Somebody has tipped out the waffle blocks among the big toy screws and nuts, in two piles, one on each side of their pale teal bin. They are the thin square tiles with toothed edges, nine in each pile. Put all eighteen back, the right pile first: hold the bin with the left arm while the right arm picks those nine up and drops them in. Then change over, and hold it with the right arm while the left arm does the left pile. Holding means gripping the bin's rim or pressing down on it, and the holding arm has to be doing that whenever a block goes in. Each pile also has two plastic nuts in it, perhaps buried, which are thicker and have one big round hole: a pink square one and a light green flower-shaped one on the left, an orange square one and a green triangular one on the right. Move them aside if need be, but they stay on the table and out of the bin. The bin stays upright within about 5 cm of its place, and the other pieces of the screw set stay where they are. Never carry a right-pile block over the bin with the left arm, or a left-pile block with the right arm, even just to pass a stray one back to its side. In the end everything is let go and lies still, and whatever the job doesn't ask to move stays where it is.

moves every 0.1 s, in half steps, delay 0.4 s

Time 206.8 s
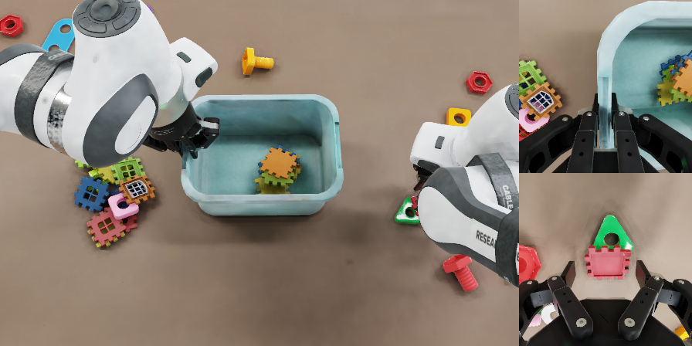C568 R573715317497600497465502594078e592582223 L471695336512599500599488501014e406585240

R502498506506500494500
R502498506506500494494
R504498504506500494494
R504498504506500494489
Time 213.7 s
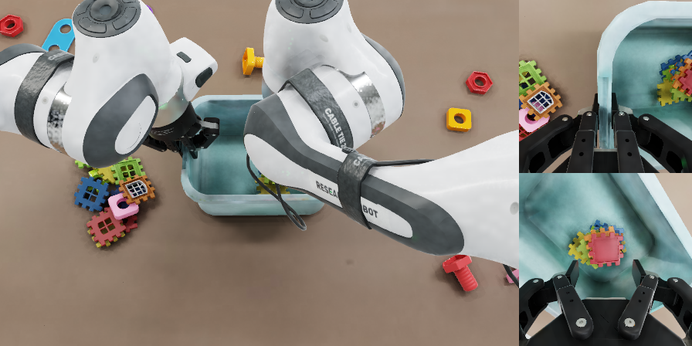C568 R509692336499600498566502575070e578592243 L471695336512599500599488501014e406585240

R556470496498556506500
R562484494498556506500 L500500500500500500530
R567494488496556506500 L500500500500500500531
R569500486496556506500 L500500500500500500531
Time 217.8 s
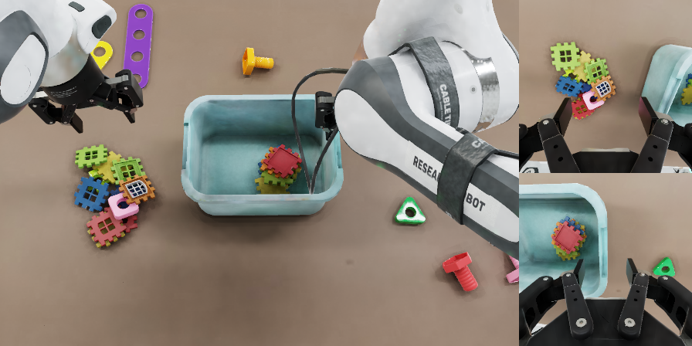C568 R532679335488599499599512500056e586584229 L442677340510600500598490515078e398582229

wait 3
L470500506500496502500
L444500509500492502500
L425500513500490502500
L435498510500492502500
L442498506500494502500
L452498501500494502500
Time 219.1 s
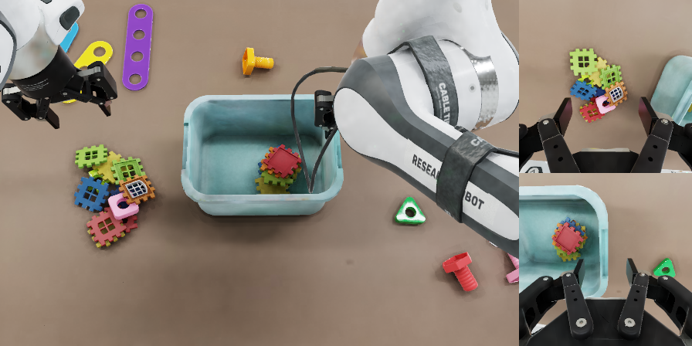C568 R532679336488599500599512500056e586584229 L432677342510599500597490521078e397582229

L468498500500498504500
L468500500
L468500500
L472498500500498504500
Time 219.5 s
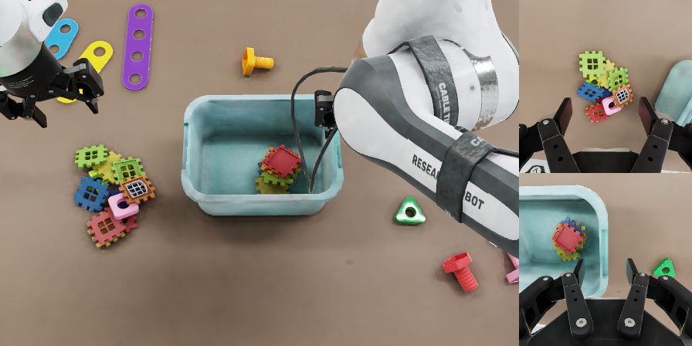C568 R532679336488599500599512500056e586584229 L427677343510599499597490523078e396582229

L478498497
L484498497
L488498497
L490500497
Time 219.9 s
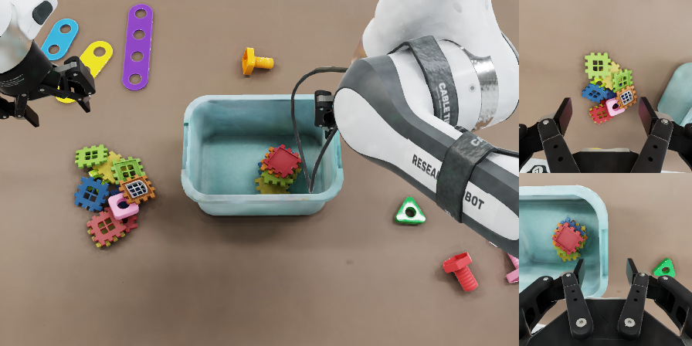C568 R532679336488599500599512500056e586584229 L424677343511599499596490525078e396582229

L490500497
L490500499
L490500499
L492500499
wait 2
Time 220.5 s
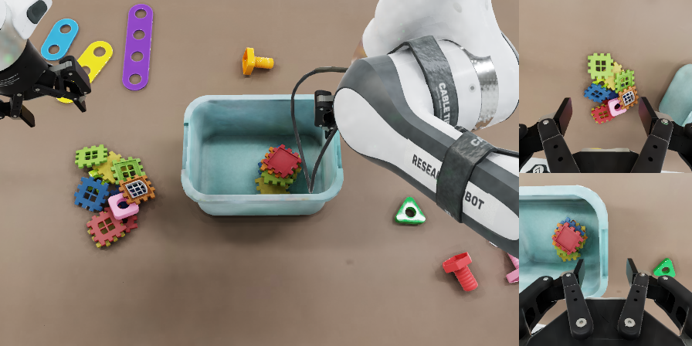C568 R532679336488599500599512500056e586584229 L423677343511599499596490526078e396582229

hold
hold
hold
hold
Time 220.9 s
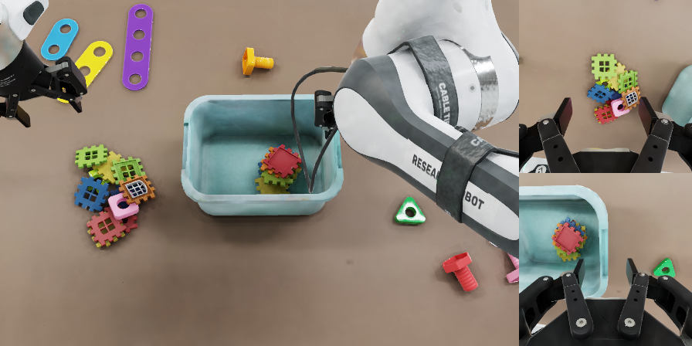C568 R532679336488599500599512500056e586584229 L421677343509600499596491525078e395582228

hold
R496514500 L504526506494500502500
R496530500 L507552510486500505500
R494544500 L509576515480500507500
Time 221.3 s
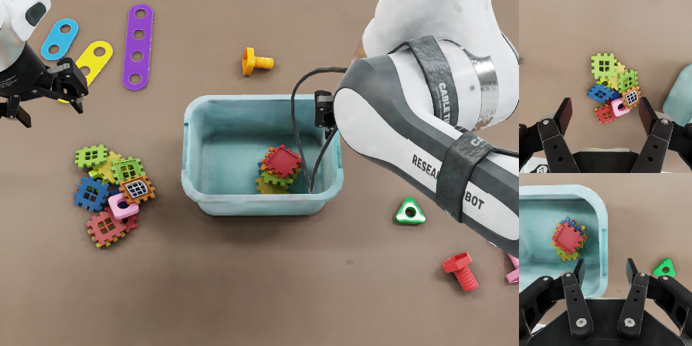C568 R532679336488599499599512500056e586584229 L421677343509600499597492525078e395582229

R494556502 L512594525477500509500
R492562504 L514600533475500510500
R494562502 L516600539475500510500
R494562500 L516598535474500508500
R494556500 L516592531474500508500
R496542500 L514568525480500505500
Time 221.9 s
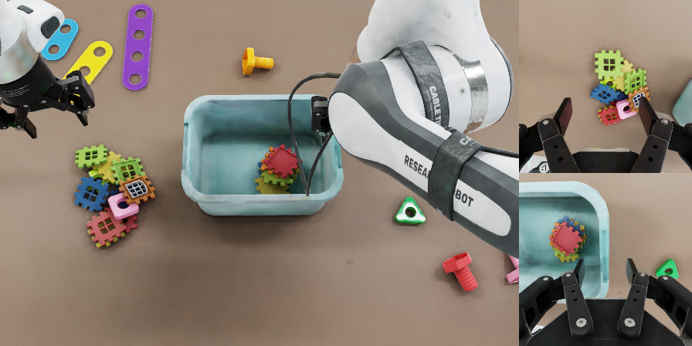C568 R531684335489599498599511500056e586585231 L421686341505600492597497524078e396583234

R500526500506500502479 L511558519488498503500
R502514502506500502479 L511550515494498502500
R502506502506500502480 L509546509
R504504500 L509542511
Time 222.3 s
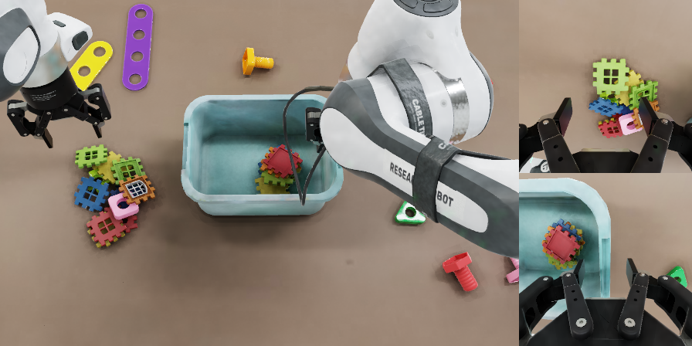C568 R530692335489599497599511500056e585586234 L422699343501598480597504524078e399586247

R504504500 L509542511
R504506500 L507540510
R504504498 L506540508
R504502496 L506536508
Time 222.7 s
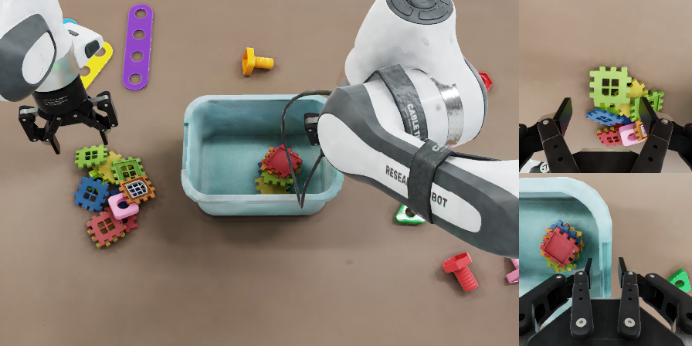C568 R529694336489599498599511500035e584586235 L423706343500597476597506523078e400589253

R504498496502500500465 L506536508
R504494496500500500465 L509536509
R504492496500500500466 L509532509
R504492496500500500483 L509528511
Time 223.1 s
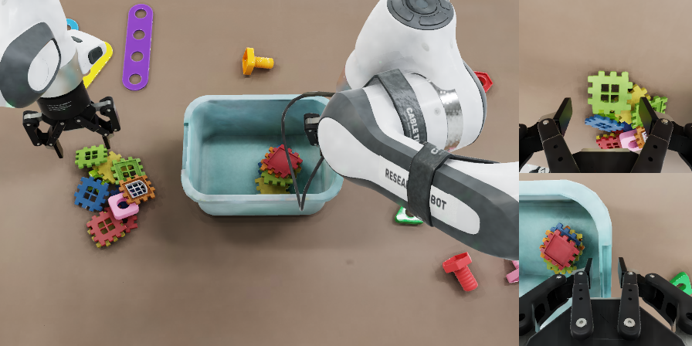C568 R529695336488599499599512500035e584586235 L423709342499597476597507524078e401590254

R504494498500500500486 L509522511
R502494498500500500486 L507520514
R502494500500500500486 L507518514
R502494502 L507518514
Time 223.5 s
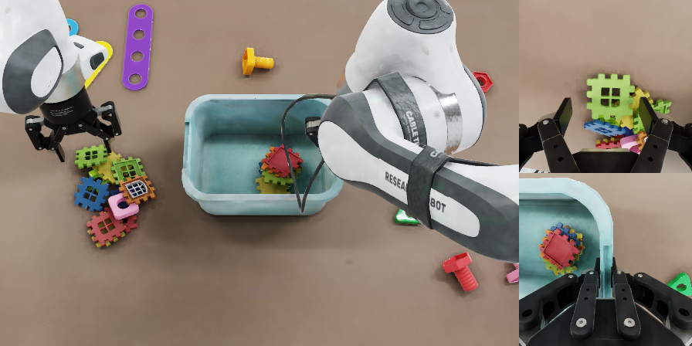C568 R529695336488599500599512500014e585586235 L423711342499597476597507523078e401590254

R500494502 L507516512
R500494502 L504512508
R498496502 L502506508
L500500506
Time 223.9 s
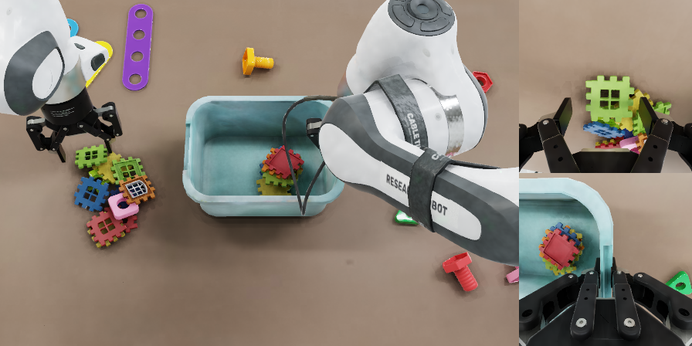C568 R530695335488599500599512500014e585586234 L423712342499597476597506524078e401590255

L498494506
L498494504
L498496502
hold
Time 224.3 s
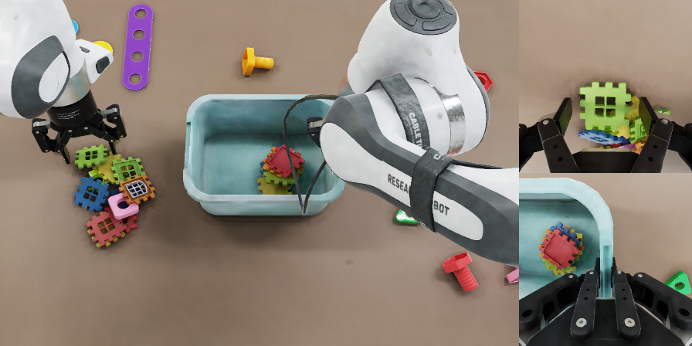C568 R530695335488599500599512500014e585586234 L424715343499597476597506524078e401591256

hold
hold
hold
hold
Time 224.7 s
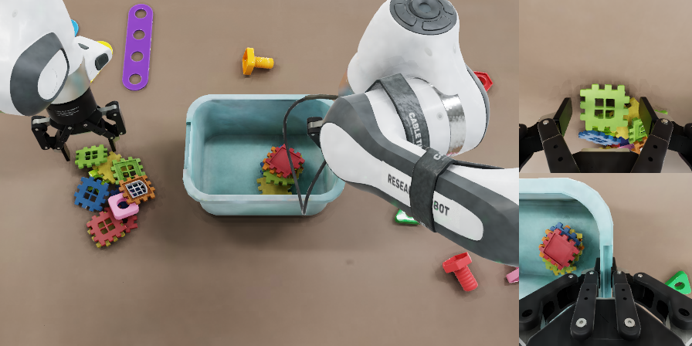C568 R530694335488599500599512500014e585586234 L424714344500597477597506524078e401591256

hold
hold
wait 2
L498500500498500500480
L498500500498500500480
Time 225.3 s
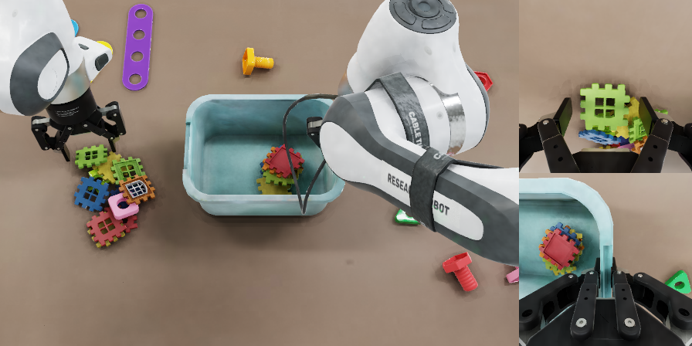C568 R530694335488599500599512500014e585586234 L424714343500597476597506524078e401591257

L500500500500500500460
L500502502500500500475
L500502500500500500479
L500502500500500500485
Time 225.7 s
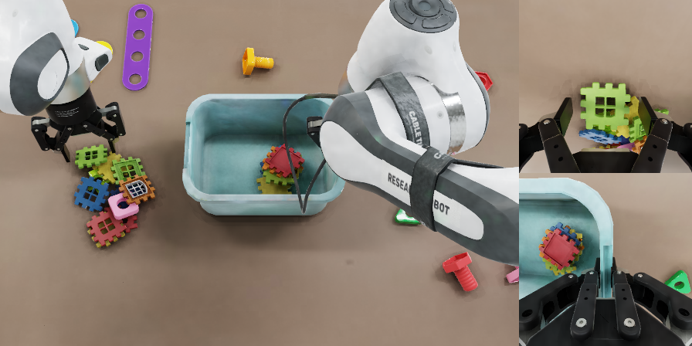C568 R530694335488599500599512500014e585586234 L424714343500597476597506524069e401591257

L500492500500500500485
L500482500500500500485
L498444500504500496490
L496408498508500494490
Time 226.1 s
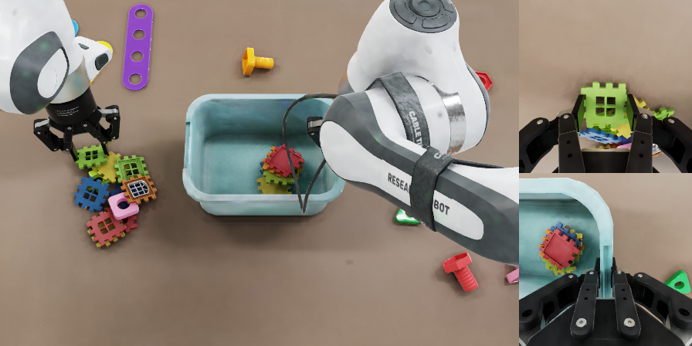C568 R530694335488599500599512500014e585586234 L424714343500597476597506524050e401591257

L490378495515500489490
L485358489521500483490
L485352481527500478490
L486356473526498474490
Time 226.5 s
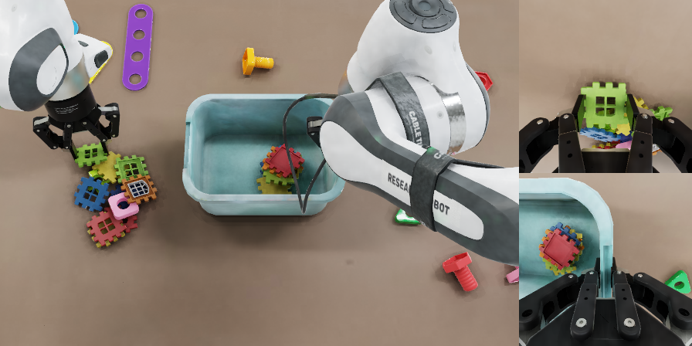C568 R530694335488599500599512500014e585586234 L424712344500597476597506524050e401591256

L486364465528498472490
L488370465528498472490
L494410466521500477490
L502450470513500483490
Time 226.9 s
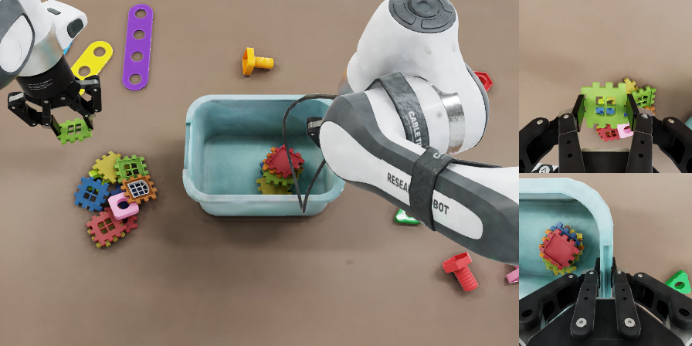C568 R530694335488599499599512500014e585586234 L421693347504599486597500525050e398586246

L508484473505500488490
L515502481503502490490
L515504485501502490490
L515500489503502490490
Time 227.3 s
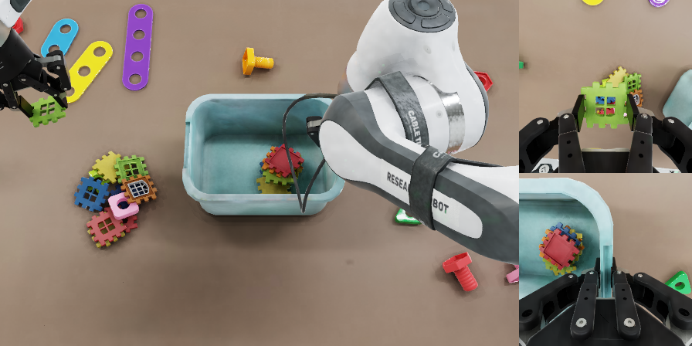C568 R530694336488599500599512500014e585586235 L418675346512599498596489525050e395582232

L511498491503500492490
L506496494504500494490
L501494492
L500492494
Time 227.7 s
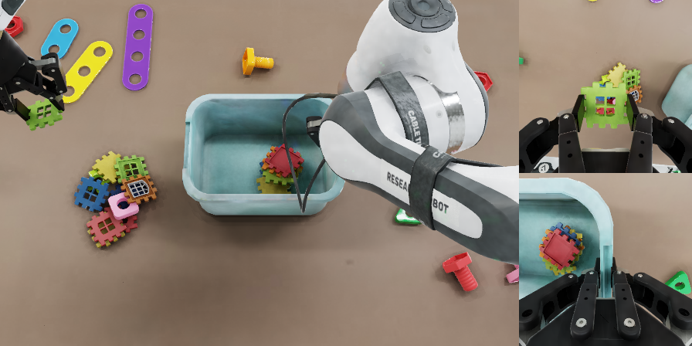C568 R530694336488599500599512500014e585586235 L418675344514599498596487525050e395582229

L500494496
hold
hold
L502504502
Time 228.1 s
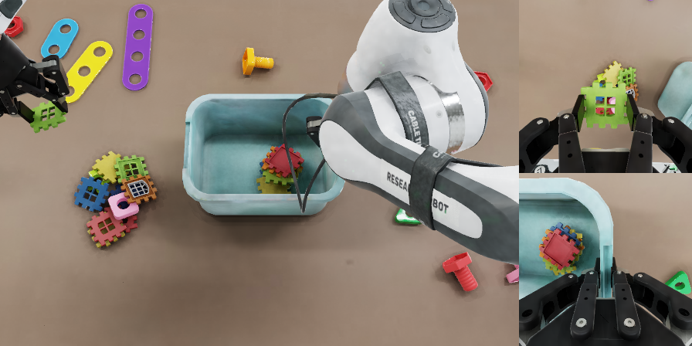C568 R530694336488599500599512500014e585586235 L419675343517598499595483525050e394581228

L502504504
L502504504
L502502504
L500502504
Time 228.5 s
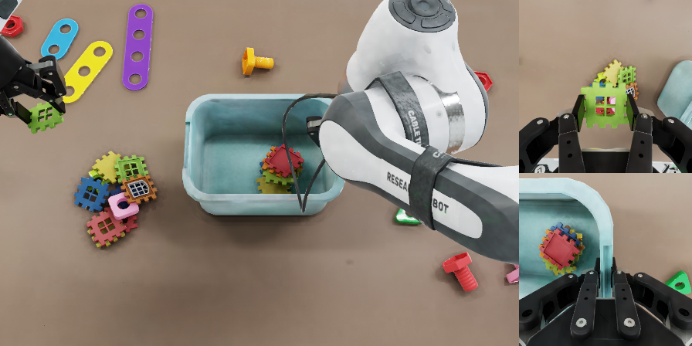C568 R530694336488599500599512500014e585586235 L419674343518598500595483525050e394581226

L500502504
L500502504
L500502504
L500502504
L500502504
L500502504
L500502504
L500500504
hold
L500498504
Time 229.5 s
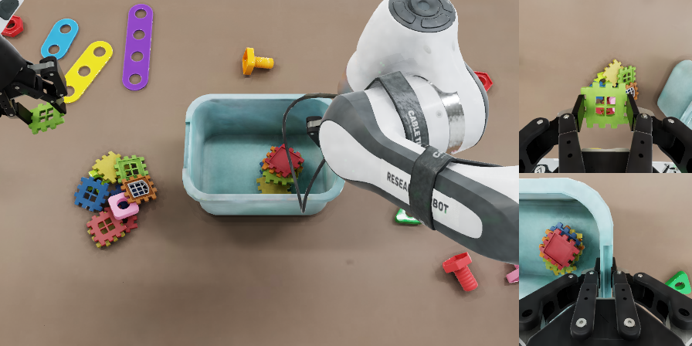C568 R530694336488599500599512500014e585586235 L419674343518598500595483525050e394581226

L500496502
hold
hold
hold
hold
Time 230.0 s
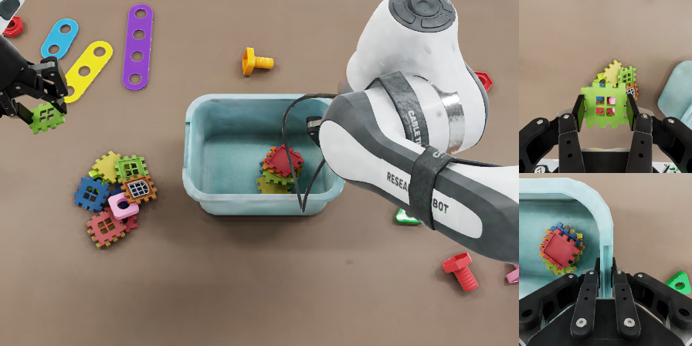C568 R530694336488599500599512500014e585586235 L419674343518598500595483525050e394581227

hold
L530502496498494504490
L560504492498488506490
L584506491497484508490
L596508492499482510490
L594508494499482510490
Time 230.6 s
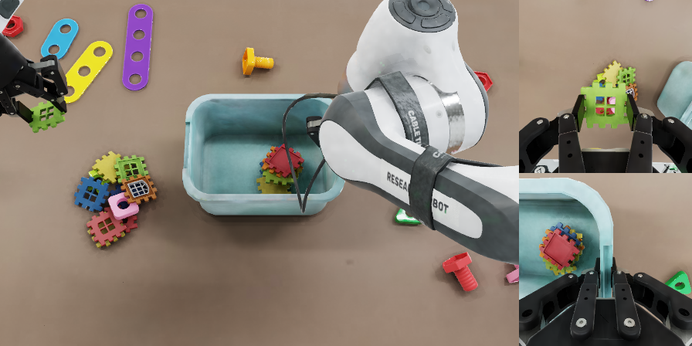C568 R530694336488599500599512500014e585586235 L419674343518598500595483525050e394581227

L586510497499482512490
L580510499499480514490
L578510501501480516490
L576508503501480516490
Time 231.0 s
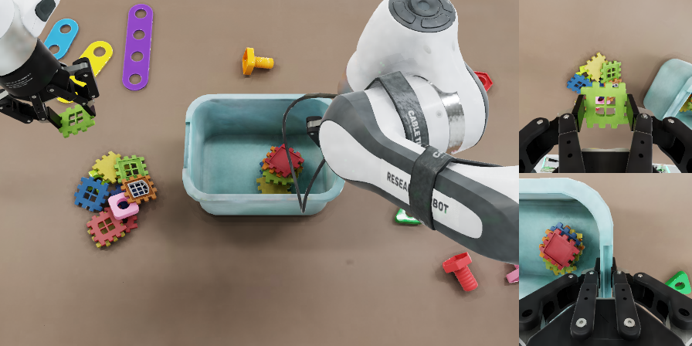C568 R530694336488599500599512500014e585586235 L432675341517599499594484532050e396582228

L580508503503480516490
L580508503503480516490
L580508503503482516490
L580508503503482514490
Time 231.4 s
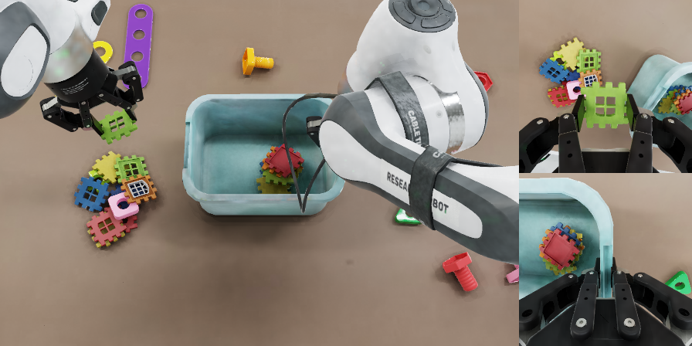C568 R530694336488599500599512500014e585586235 L447676339514599498590488541050e399582230

L582508505503482514490
L580508505503480514490
L580508505503480516490
L582508503501480516490
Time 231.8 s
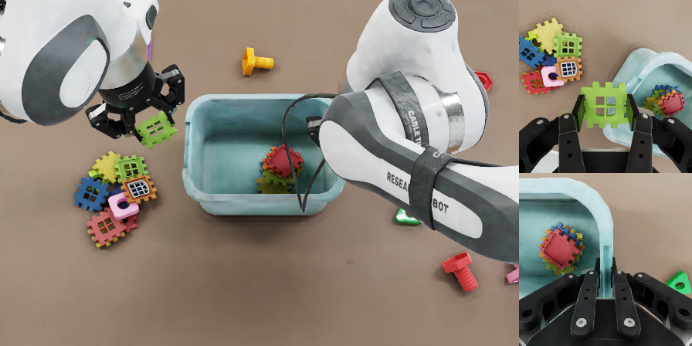C568 R530694336488599500599512500014e585586235 L462677338510599498587492549050e402583234

L580508501501482516490
L574524503501484514490
L568540504503488512490
L558550504503490512490
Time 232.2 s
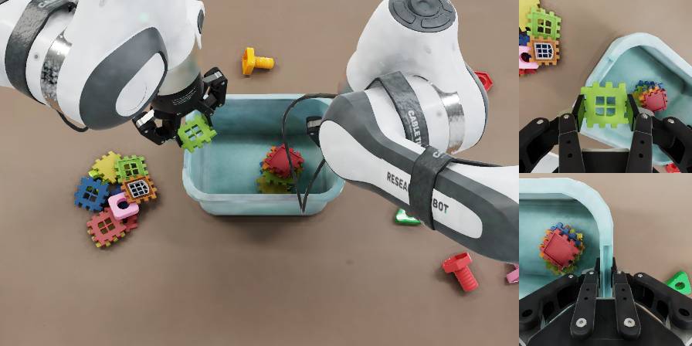C568 R530694336488599500599512500014e585586235 L476678336507600499582495557050e406585240

L537566508503492510490
L521578513504496508490
L507586516506498506490
L497570514506498506490
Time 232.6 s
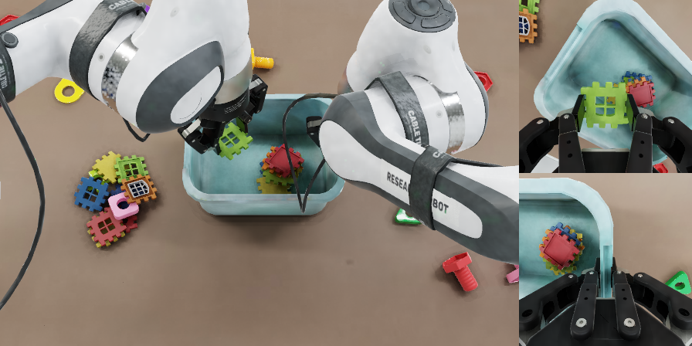C568 R530694336488599500599512500014e585586235 L489682335504600498578499563050e412588246

L493552510506498506490
L488526507508498505519
L488508505508498505519
L486454503508500505519
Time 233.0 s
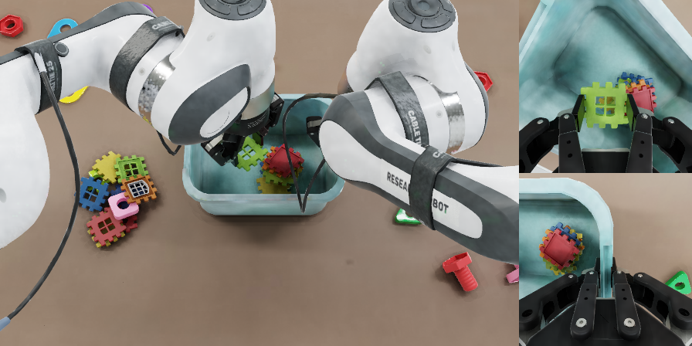C568 R530694336488599500599512500014e585586235 L494694335502600496576501565050e415592252

L484408503508500505510
L460378499508494503500
L433364490508488503500
L405396482506482502508
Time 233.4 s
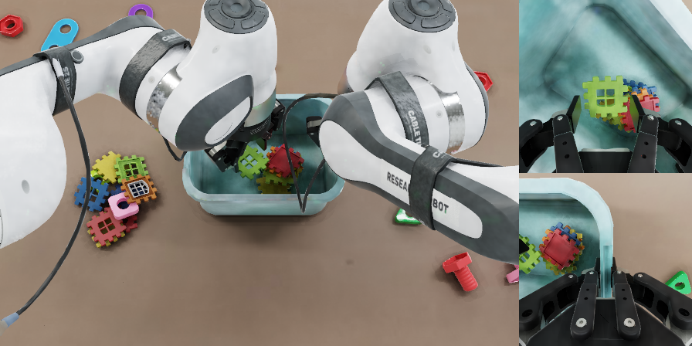C568 R530694336488599500599512500014e585586235 L495699336502600496576501565064e417593254

L388432475502478500508
L382468469500478500507
L379490463498478500500
L383498461500480498500
